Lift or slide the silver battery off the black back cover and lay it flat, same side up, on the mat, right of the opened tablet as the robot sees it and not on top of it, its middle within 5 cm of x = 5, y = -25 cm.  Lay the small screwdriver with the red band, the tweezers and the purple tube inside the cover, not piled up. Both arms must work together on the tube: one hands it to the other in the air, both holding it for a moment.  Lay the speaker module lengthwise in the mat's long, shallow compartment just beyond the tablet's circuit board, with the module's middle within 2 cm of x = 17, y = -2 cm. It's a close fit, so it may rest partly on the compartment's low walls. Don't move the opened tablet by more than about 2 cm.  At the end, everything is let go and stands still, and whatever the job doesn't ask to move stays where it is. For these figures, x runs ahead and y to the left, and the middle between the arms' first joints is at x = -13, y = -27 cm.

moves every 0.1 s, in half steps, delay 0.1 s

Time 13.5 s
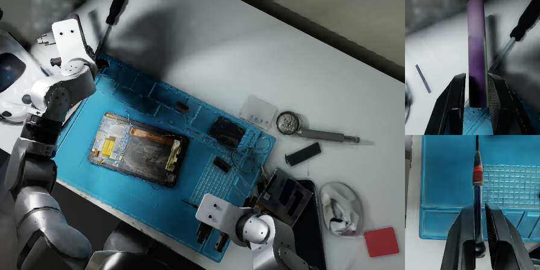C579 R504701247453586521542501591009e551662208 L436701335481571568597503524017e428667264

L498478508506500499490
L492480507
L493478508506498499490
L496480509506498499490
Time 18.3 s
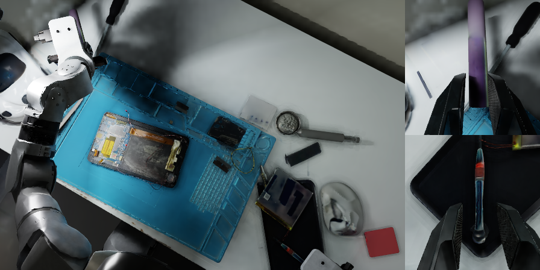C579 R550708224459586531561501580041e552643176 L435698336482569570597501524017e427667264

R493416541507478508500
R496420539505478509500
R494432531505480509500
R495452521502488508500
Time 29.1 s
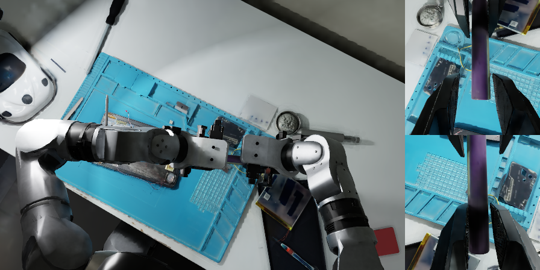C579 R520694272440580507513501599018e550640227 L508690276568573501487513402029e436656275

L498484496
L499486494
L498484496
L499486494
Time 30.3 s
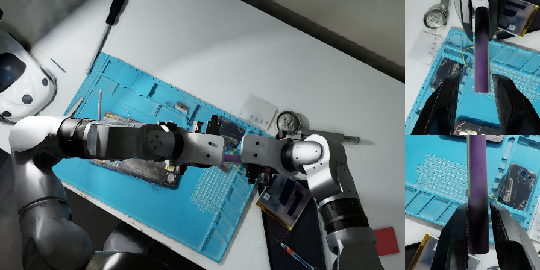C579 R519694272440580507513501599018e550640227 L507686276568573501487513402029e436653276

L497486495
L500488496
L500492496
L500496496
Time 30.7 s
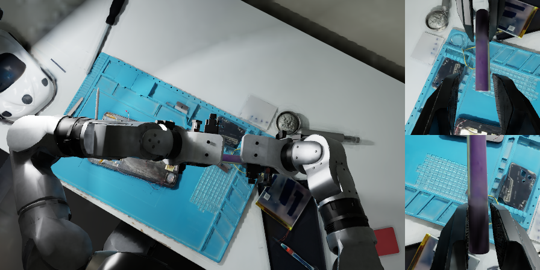C579 R519694272440580507513501599018e550640227 L507684276568573501487513402029e435652276

L502496495
L500498496
L502498495
L501498497
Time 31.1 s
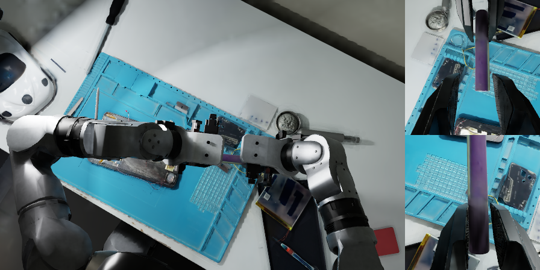C579 R519694272440580507513501599018e550640227 L507684276568573501486513402029e435652276

hold
hold
hold
hold
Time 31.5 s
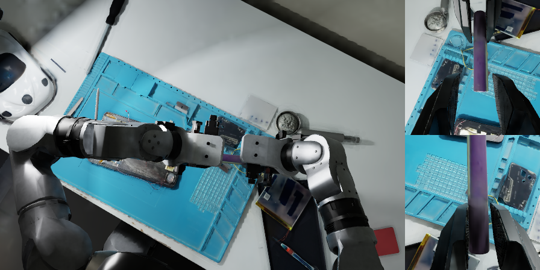C579 R519694272440580507513501599018e550640226 L507684275568573500486513402029e435652276

R505500497500502500490e503500496
R522502495501508502490e510500485
R547506486503520505490e520502466
R571510475504530507490e528504448
R592512463506538506490e533502432
R599512452507542505490e530500422
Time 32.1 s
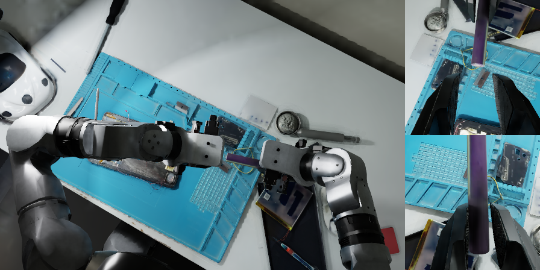C579 R531695269441578519530500595018e554640218 L507684275568573500486513402029e435652276

R611506441508548502490e526492410
R616502429509550500490e519486405
R611496420510550497490e508480407
R604488415510548492490e499474411
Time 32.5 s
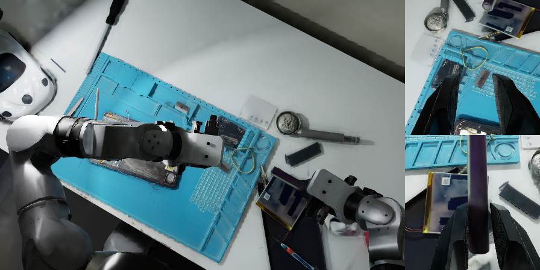C579 R555695254453578542561494579018e557637200 L507684275568573500486513402029e435652276

R598482412508546489490e491468418
R581480419507538487490e487468432
R570478425505532488490e485470444
R551482440503524489490e485476460
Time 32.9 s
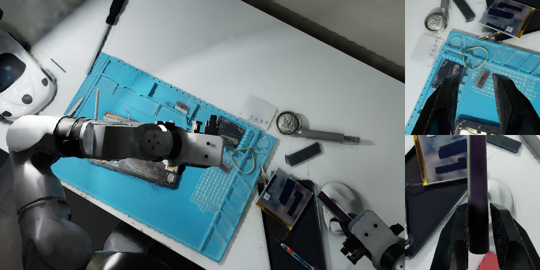C579 R568692242469578554575486564018e556632190 L507684276568573500486513402029e435652276

R532490459501516493490e490484474
R516498475498510496490e495492487
R506504485
R506502490
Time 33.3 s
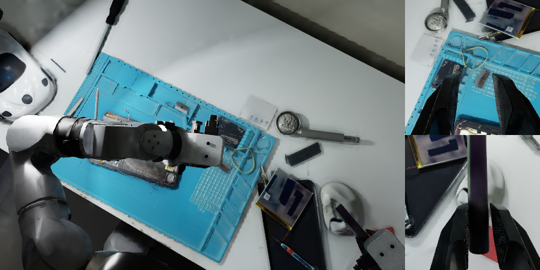C579 R572690238474578556578483560018e555630186 L507684276568573500486513402029e435652276

R506504490
R505504488
R505504488
R504504491
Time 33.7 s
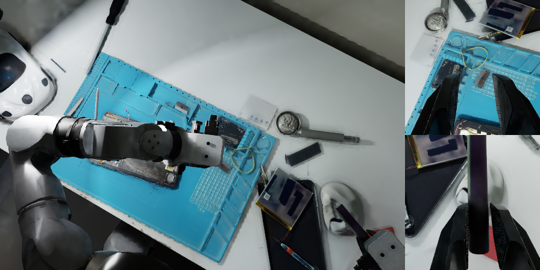C579 R572690237475579556579483559018e555630185 L507684276568573500486513402029e435652276

R503504494
R502504495
R501502497
hold
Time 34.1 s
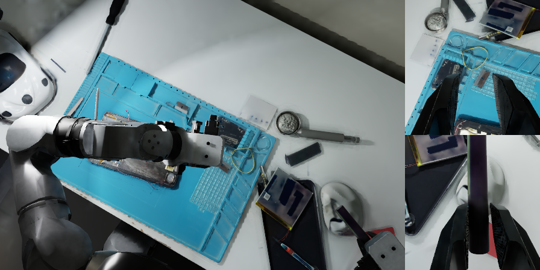C579 R572690237475579556580483558018e555630185 L507684276568573500486513402029e435652276

hold
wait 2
L502500499502504499500
L503500496504508500500
L506502494507514501500
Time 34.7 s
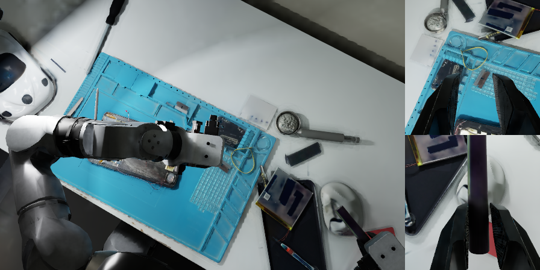C579 R572690237475579556580484558018e555630185 L507684276568573500485514402029e435652276

L509502491511520499500
L512502489515528498500
L514502488517532498500
L517500486520538496500
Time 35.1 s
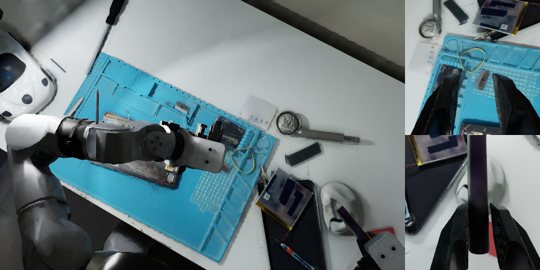C579 R572690237475579556580484558018e555630185 L509684274568573495471521407029e435650276

L516502484522540495500
L516504484524542494500
L516506487524542494500
L517508489523540492500
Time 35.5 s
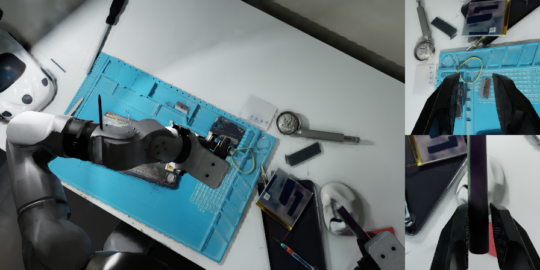C579 R572690237475579556580484558018e555630185 L511685270568571486449533421029e436649277

L517508493523538492500
L518510490522540490500
L519510489522540490500
L519512489523540487500
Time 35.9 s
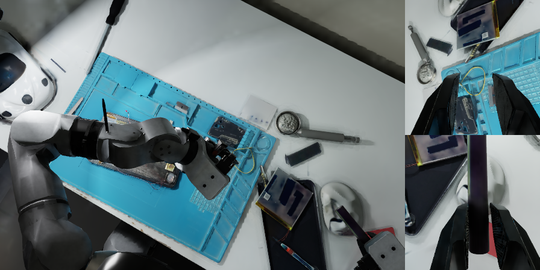C579 R572690237475579556580484558018e555630185 L514687267568570477433547442029e438650277

L517514489523540487500
L518516490524540485500
L517518489522538486500
L517522489522538486500
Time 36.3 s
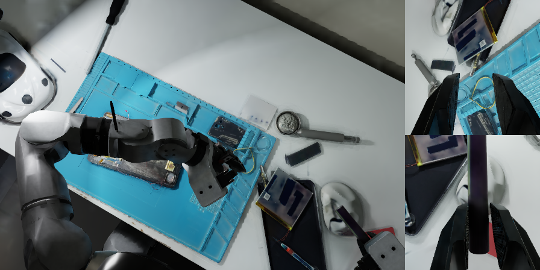C579 R572690237475579556580484558018e555630185 L518690264568567469427559467029e440652277

L514524488522538486500
L515526490521536484500
L515524490520534482500
L511516494514524488500
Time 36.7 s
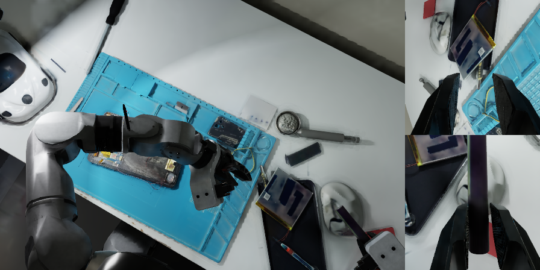C579 R572690237475579556580484558018e555630185 L520694261567565463428569491029e444655277

L510516497512520489500
L511514496511520487500
L513516495513520486500
L509510500509514491500
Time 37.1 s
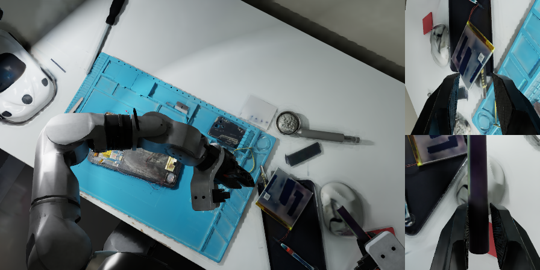C579 R572690237475579556580484558018e555630185 L521697260566563459432573503029e446656277

L508508498509512491500
L509508500509512491500
L511508499509514491500
L511508499509514491500
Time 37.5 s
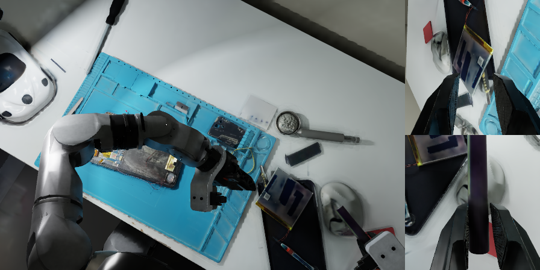C579 R572690237475579556580484558018e555630185 L522699259566561456437577514029e449657277

L511506499507512492500
L508506498507510492500
L509506500505508493500
L509504500505508493500
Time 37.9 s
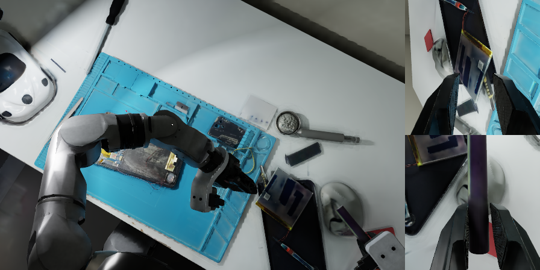C579 R572690237475579556580484558018e555630185 L523700258565560454442579520029e451658277

L509504500505508493500
L509502500505508493500
L509502500505506493500
L508500502504504495500
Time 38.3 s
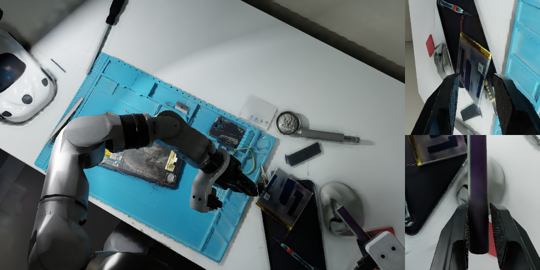C579 R572690237475579556580484558018e555630185 L524702257565559453446580526029e452659277

L508500502504504495500
L509502500503506494500
L509502500503506494500
L510502501503506494500
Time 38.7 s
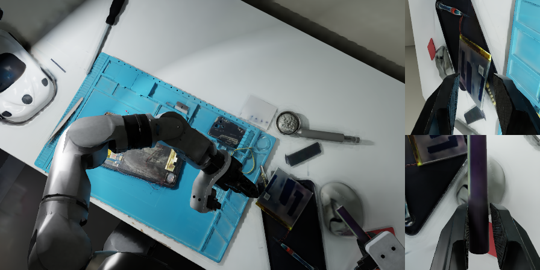C579 R572690237475579556580484558018e555630185 L524703257565559452449581530029e454659276

L508500502502504495500
L508500502503504494500
L507500501504504495500
L507498501
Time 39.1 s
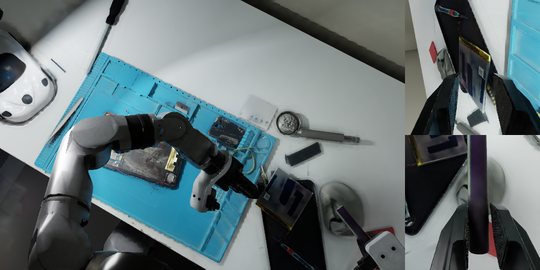C579 R572690237475579556580484558018e555630185 L525704256565558451452581533029e455659276

L506496503
L506496503
L506494503
L508494502
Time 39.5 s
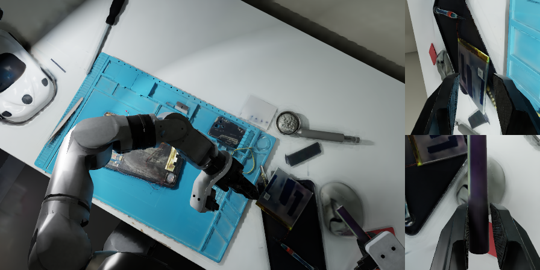C579 R572690237475579556580484558018e555630185 L525704256564558450453581535029e455659276

L506496503
L504496503
L503496501
hold
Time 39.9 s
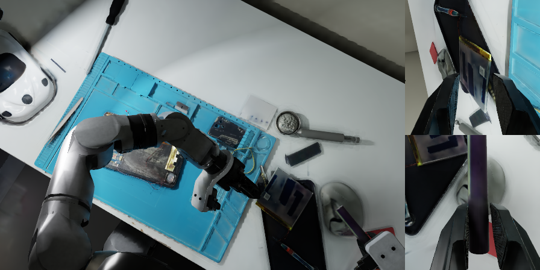C579 R572690237475579556580484558018e555630185 L525704257565558451453581534029e456659276

hold
hold
hold
L502512499500498500488
L503522496500498500488
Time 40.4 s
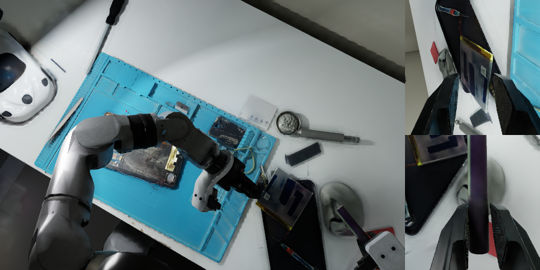C579 R572690237475579556580484558018e555630185 L526704256565557450453582533021e456660276

L503532494500498500493
L503540494501498502500
L502530495
L503522496
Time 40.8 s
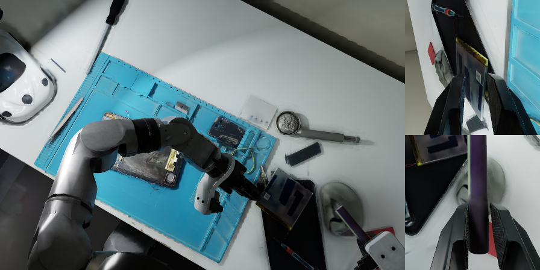C579 R572690237475579556580484558018e555630185 L527708255566557451453582533018e458661275

L503518494
L508518489
L509516488
L510514490
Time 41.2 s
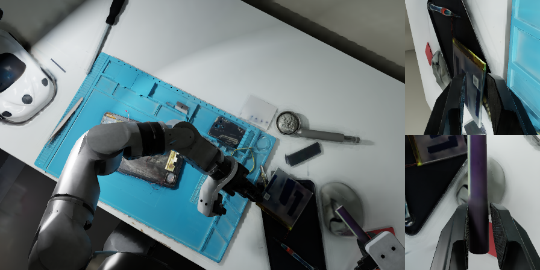C579 R572690237475579556580484558018e555630185 L529709254566557451453582533018e459662274

L509512491
L503510494
L500508496
L498506496500500500482
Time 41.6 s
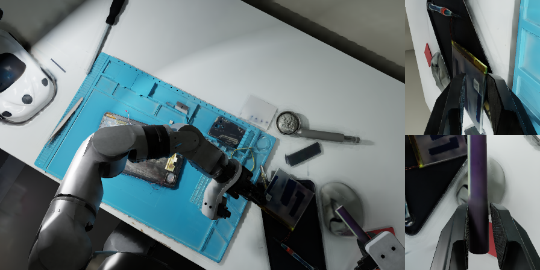C579 R572690237475579556580484558018e555630185 L530710253566557451453582532012e461663273

L496506497500500500482
L496506497500500500494
L496506497
L497506499
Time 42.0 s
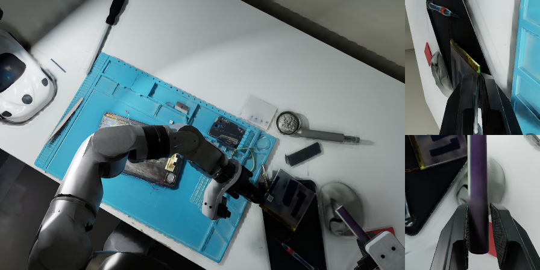C579 R572690237475579556580484558018e555630185 L530710253567557452453582532004e461663273

L497506499
L499494498
L502482495
L503472494
L509464491
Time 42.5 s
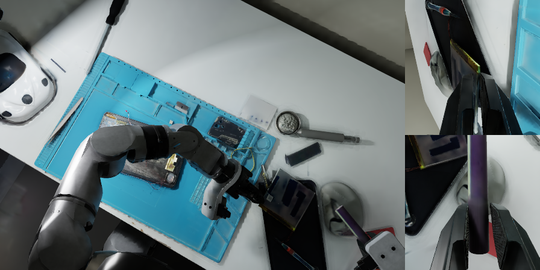C579 R572690237475579556580484558018e555630185 L530710253565559453451580533004e460662274

L513456491
L517454489497502495496
L515452490497502495496
L513452491497502495496
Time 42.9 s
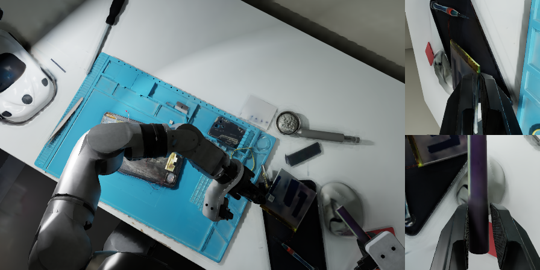C579 R572690237475579556580484558018e555630185 L531706253565560453450580534004e459661275

L511448491496502493496
L510448490496502493496
L510454490497500495496
L510452492497502495496
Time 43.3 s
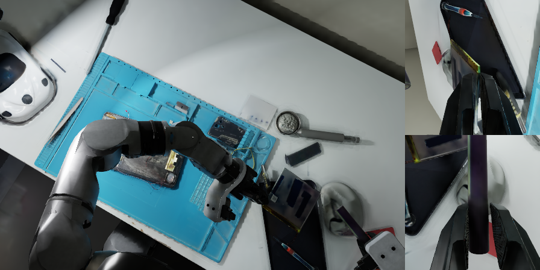C579 R572690237475579556580484558018e555630185 L531700253565560453450580534004e458659276

L506450494497502495496
L503446496497502495496
L503458494496502493496
L507460492496502493496
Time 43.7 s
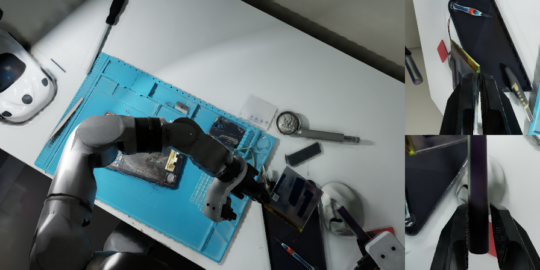C579 R572690237475579556580484558018e555630185 L531695253565560453450580533004e457657277

L506462494497502495496
L506466494497502495496
L506474494497502495496
L507480492497502495496
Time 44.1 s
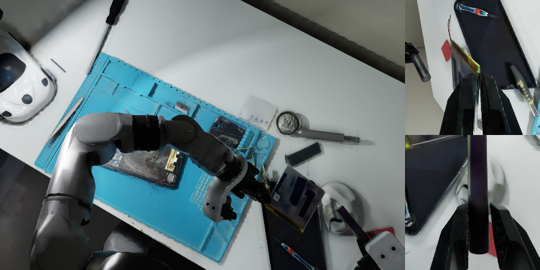C579 R572690237475579556580484558018e555630185 L530693253565560453450580533004e457656277

L508480493499502494496
L508480493498502492496
L506480494498502492496
L504486495
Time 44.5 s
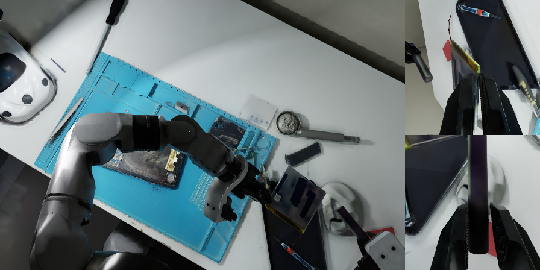C579 R572690237475579556580484558018e555630185 L531692253566559452451581533004e457656277

L504492498
L502494499
hold
hold
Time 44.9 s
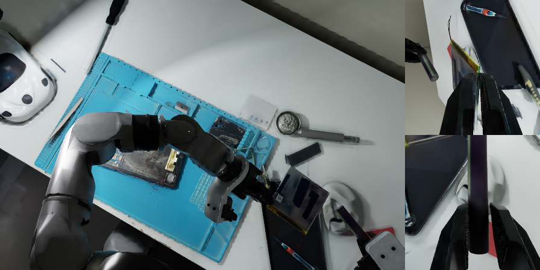C579 R572690237475579556580484558018e555630185 L531691252566558452453582533004e457655278

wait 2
L495502503498498501496e493502499
L481502506495496498496e476510497
L459506513492492493496e447520495
L434510518490490490496e421524489
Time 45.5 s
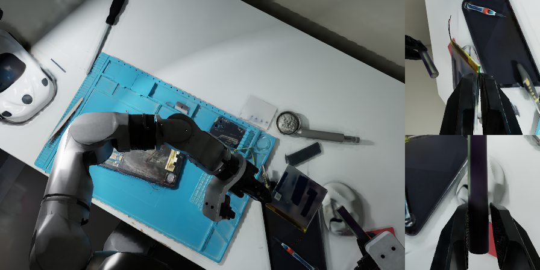C579 R572690237475579556580484558018e555630185 L528691254569555453453583528004e451657277

L415512520494492489496e404522480
L401510511497494490496e398514472
L390512504504496495496e396500464
L387512494509500500496e400486459
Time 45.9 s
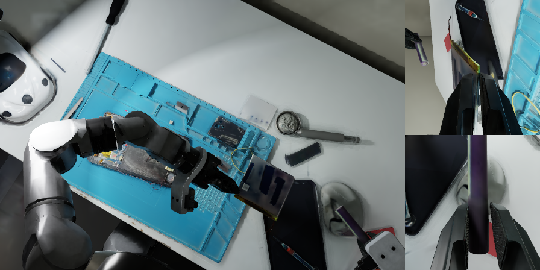C579 R572690237475579556580484558018e555630185 L508694258574551457453586522004e433658272

L395510480511506503496e416478460
L404512475511508508496e432472464
L424508474509510509496e451472472
L449508478506510506496e470480482
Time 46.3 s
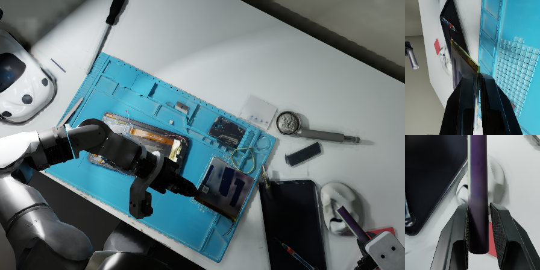C579 R572690237475579556580484558018e555630185 L494696256572556458451583527004e422655267

L475506484502506504496e488492491
L488508491
L490508494
L490510494
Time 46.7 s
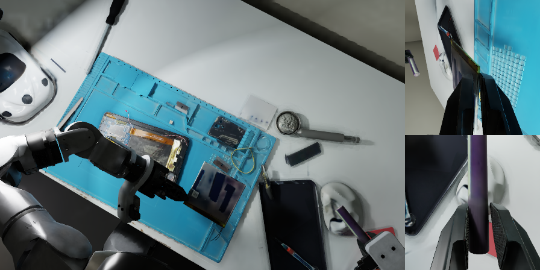C579 R572690237475579556580484558018e555630185 L492695255571556458452583530004e419653265

L490510494
L490510494
L493510495
L493508495
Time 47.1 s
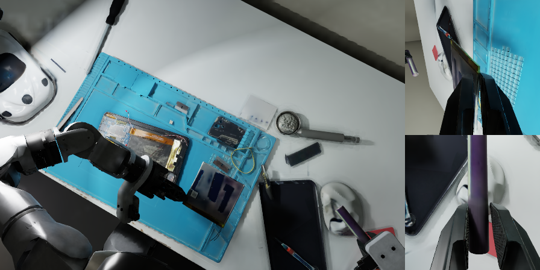C579 R572690237475579556580484558018e555630185 L491696254570557457451582530004e419653265

L495506496
hold
hold
hold
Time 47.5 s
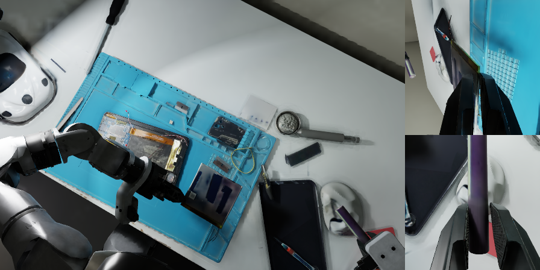C579 R572690237475579556580484558018e555630185 L490696254570558457450582529004e419654265

hold
L499506498
L498512496
L498518496
L497522499
L496524502
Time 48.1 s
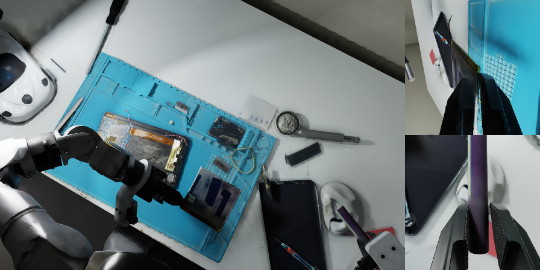C579 R572690237475579556580484558018e555630185 L490698252569557455452582530004e419655264

L496526505
L497524506
L497524506
L495524507501498502514
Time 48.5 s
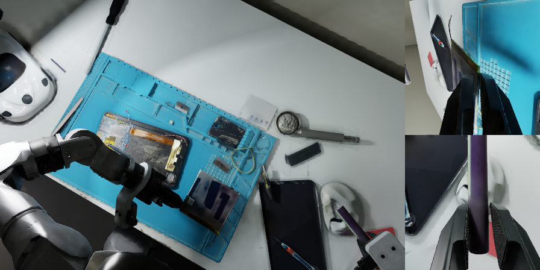C579 R572690237475579556580484558018e555630185 L489702251569557455452582530004e419657264

L492524511501498502510
L489528513501498502507
L486532512
L487536509
